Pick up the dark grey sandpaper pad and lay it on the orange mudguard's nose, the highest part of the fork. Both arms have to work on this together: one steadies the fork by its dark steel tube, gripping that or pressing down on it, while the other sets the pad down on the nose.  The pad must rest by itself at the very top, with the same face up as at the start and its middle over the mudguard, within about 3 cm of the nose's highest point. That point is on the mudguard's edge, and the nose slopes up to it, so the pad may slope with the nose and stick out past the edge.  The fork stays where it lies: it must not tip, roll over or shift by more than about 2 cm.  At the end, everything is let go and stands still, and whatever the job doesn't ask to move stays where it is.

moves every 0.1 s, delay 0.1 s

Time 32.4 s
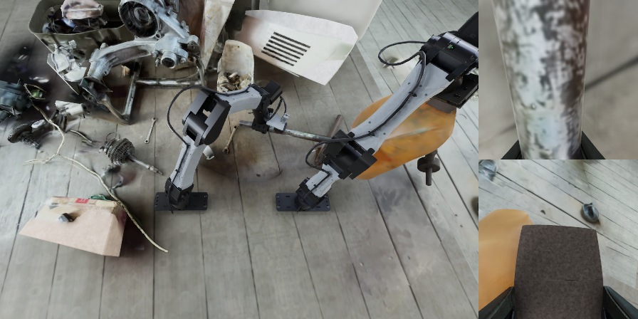C564 R637616353572568514548465419058 L529713390523597507467514407030

R500503502 L500499500500501500506
R500503502
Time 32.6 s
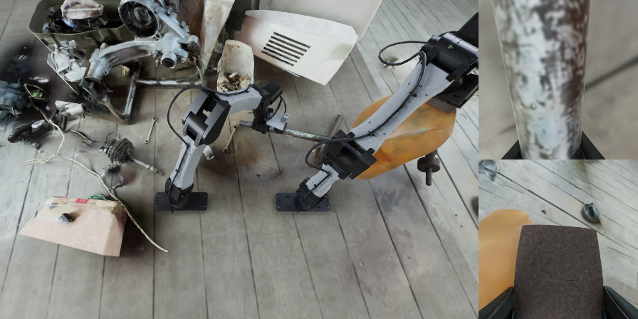C564 R637616353572568514548466419058 L529713390523597507467514407030

R500503502
R500502501
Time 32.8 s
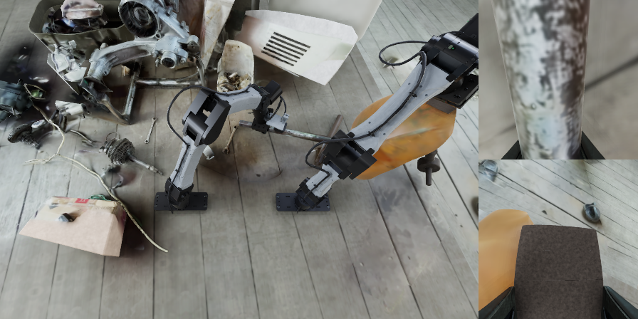C564 R637616353572568514548466419058 L529713390523597507467514407030

R500502501
R500502501
R500502501
R500502501
R500502501
R500502501500500501523
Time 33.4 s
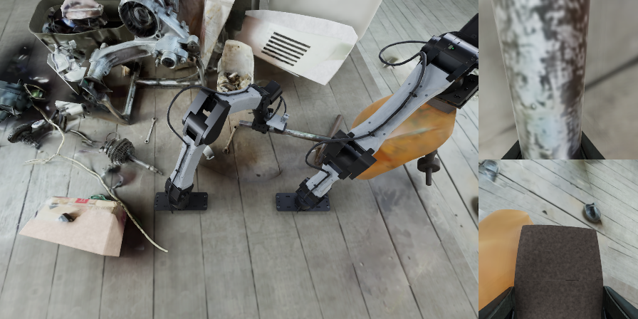C564 R637616353572568515548466419058 L529713390523597507467514407030

R500502501500500501523
R500501499499500500514
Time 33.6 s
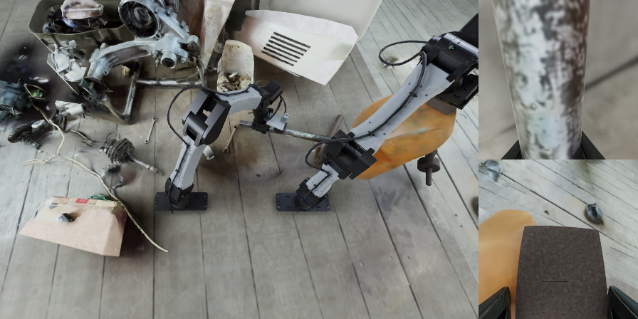C564 R637617354571569516549467420073 L529713390523597507467514407030

R499499498
R499497497
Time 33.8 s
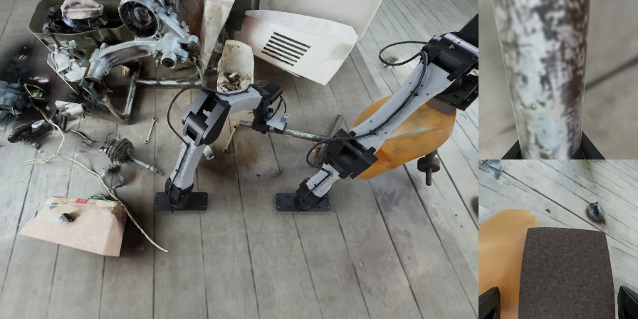C564 R637617355571569516550467420080 L529713390523597507467514407030

R499497497
R494492495
R488487495
R480480490501501498500 L500499500500501500540
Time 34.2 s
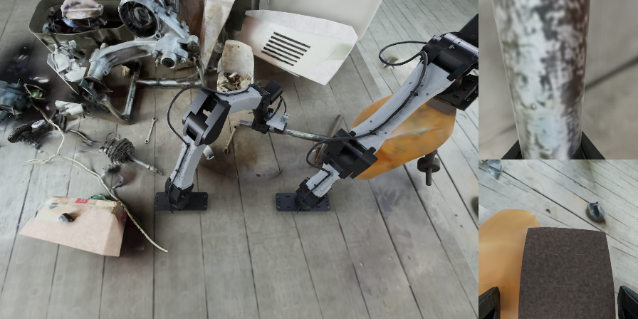C564 R637617354570569515550467420080 L529713390523597507467514407030

R475475488502500496500 L500499500500501500540
R472478483504499493500 L500500500500499499523
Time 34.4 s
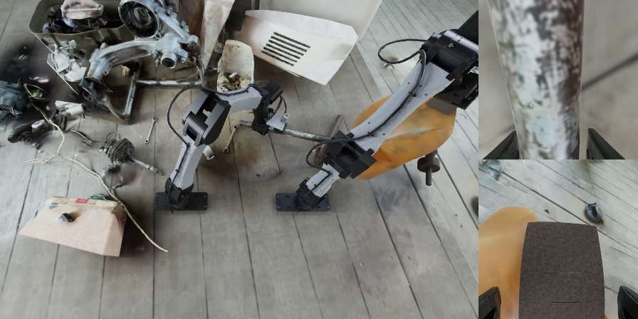C564 R635614353571568516550466420080 L529712390523597506465514408058

R469479478506498490500 L500502499499497499500
R469477473508497487500 L500502499499497499500
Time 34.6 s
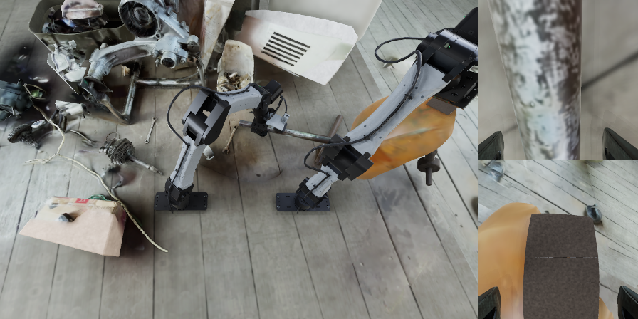C564 R631613351572567517550466420080 L529712390523597506464515408070

R473472476510495483500 L500502499499497499500
R486476488509496486500 L498492498499497499500
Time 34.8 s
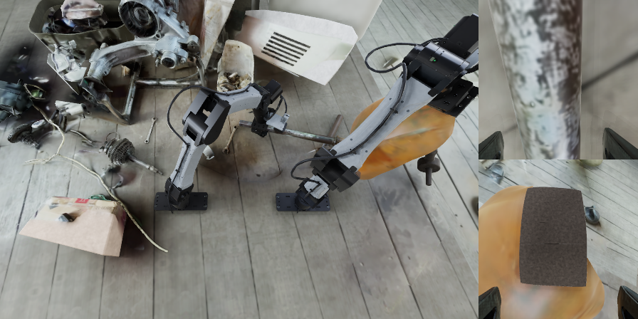C564 R624611346575563520549466420080 L529712390523597506464515408070

R497483499506497491500 L495483497
R505488506504498495500 L492472496
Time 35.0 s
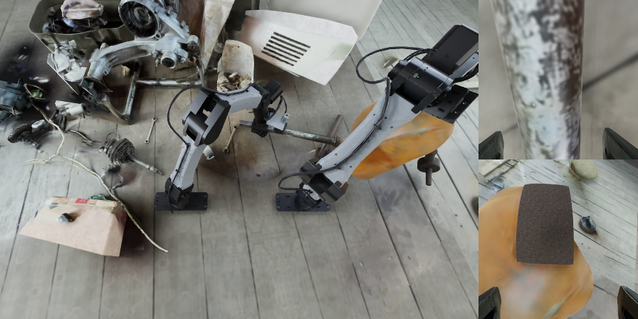C564 R620607342579557524548466419080 L529712390523597506465514407070

R507493507502498497500 L491463496
R505494506502499497500 L493457498
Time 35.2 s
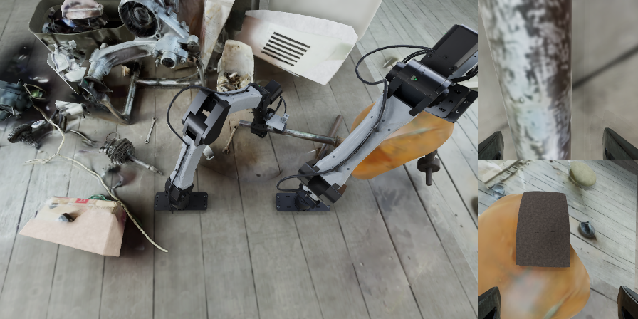C564 R621607343580555525548466419080 L527711388522598504465512407070

R503494505502499498500 L496462501502499498500
R501494503502499498500 L496466502502499498500
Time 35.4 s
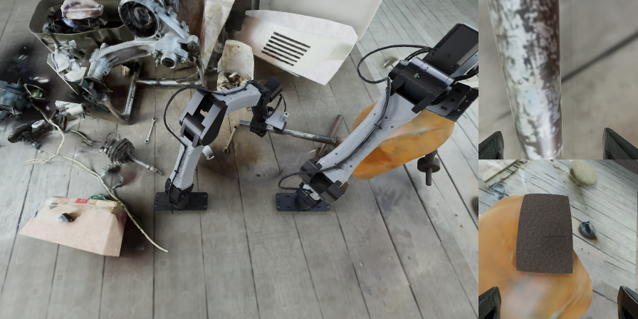C564 R622607344580555525549466420080 L527707388522597504465512407070

R500495501 L494471501
R500496501 L493472500
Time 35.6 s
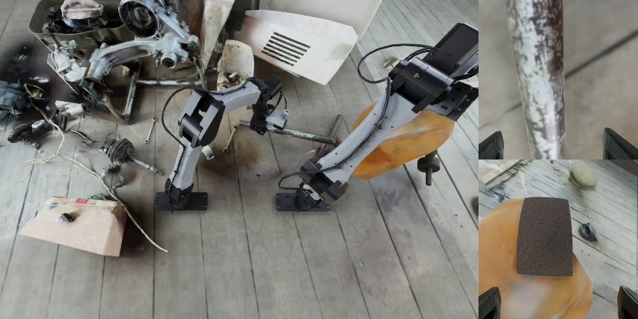C564 R622607344580555525549466419080 L527704388522597504465512407070

R499497500 L495471502502500498500
R499497500 L496470503503500497500
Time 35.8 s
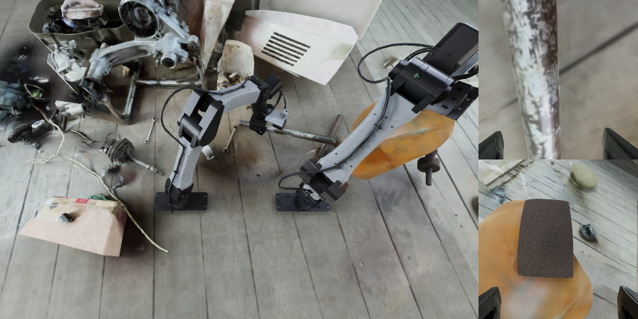C564 R622606344580554526549466420080 L526703387521598504465511407070

R499498500 L497471503503500497500
L496472502503500497500
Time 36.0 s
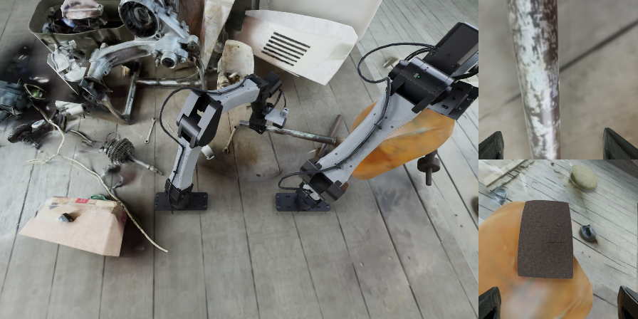C564 R622606344580554526549466419080 L525701387521598504466511407070

L497473502503500497500
L497475503503500497500
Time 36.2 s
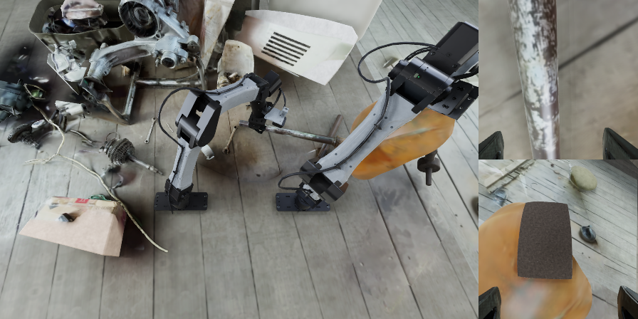C564 R622606344580554526549466419080 L525700387521598504466511407070

L498478503503500497500
L499480504503500498500
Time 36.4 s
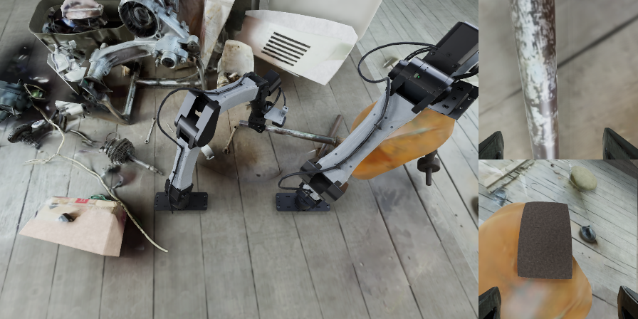C564 R622606344580554526549466419080 L525699387521598504466511407070

L499481504503500498500
L500481504503500497500
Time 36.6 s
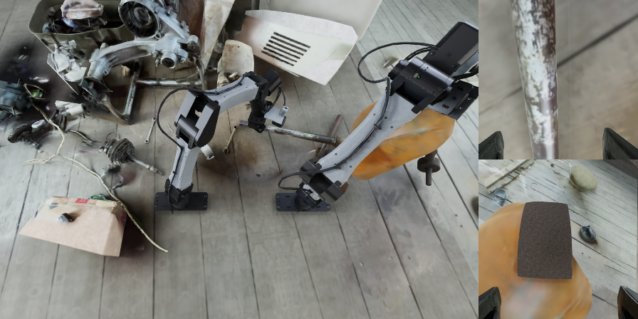C564 R622606344580554526549466419080 L524698387521598504466511407070

L499483504503500498500
L499485503503500498500
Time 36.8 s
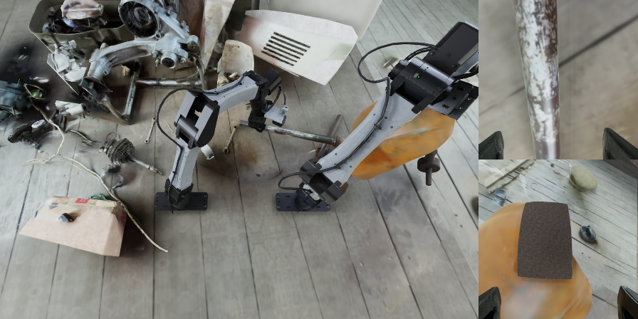C564 R622606344580554526549466419080 L524697387522598504466512407070

L500489502
L500495501
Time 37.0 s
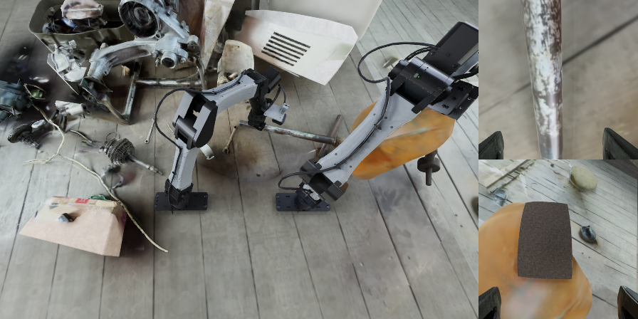C564 R622606344580554526549466419080 L524695387523597506466514407070

hold
L499502500
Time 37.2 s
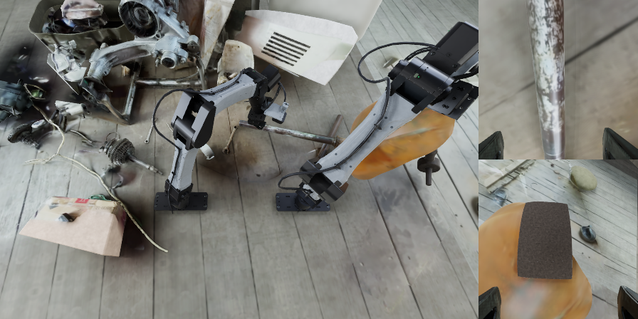C564 R622606344580554526549466419080 L525693387524597507466515407070

L500502501
L500502501
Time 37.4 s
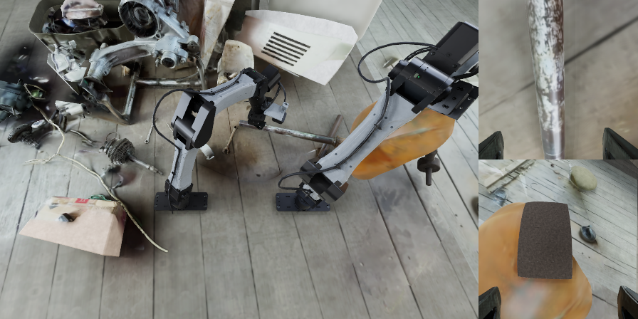C564 R622606344580554526549466419080 L524693387524597507466515407070

L500502501
L500503501
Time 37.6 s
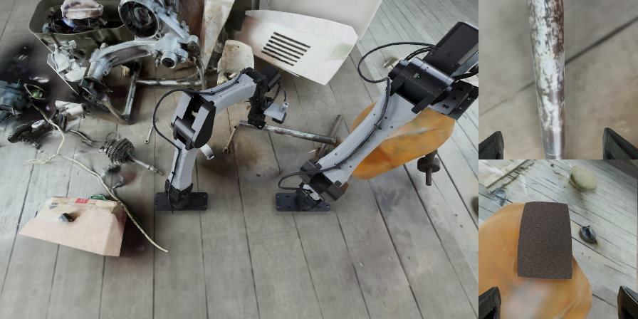C564 R622606344580554526549466419080 L525693387524597507466515407070

L499503500
L499503500
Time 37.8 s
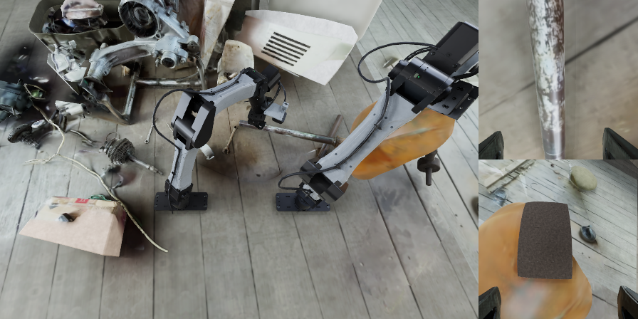C564 R622606344580554526549466419080 L525693388524597507466515407070

L499503500
L499503500
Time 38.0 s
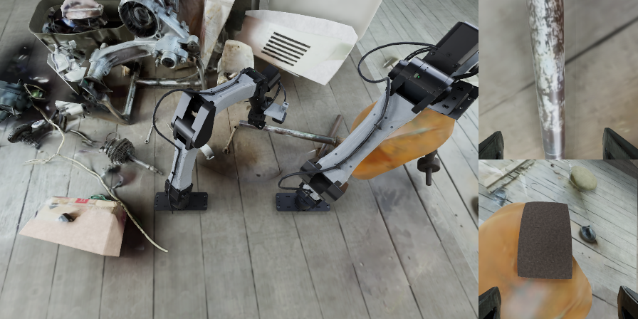C564 R622606344580554526549466419080 L525693388524597507466515407070

L499503500
L499503500
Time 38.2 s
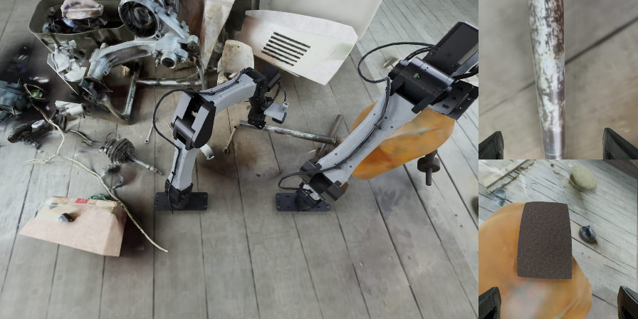C564 R622605344580554526549466419080 L525693388524597507466515407070

L499503500
L500503500
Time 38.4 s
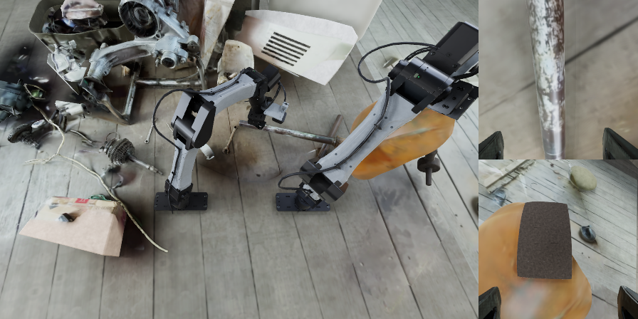C564 R622605344580554526549466419080 L525693388524597507466515407070

L500502500
L500502500
L500502500
L500502500
L500502500
L500502500
done
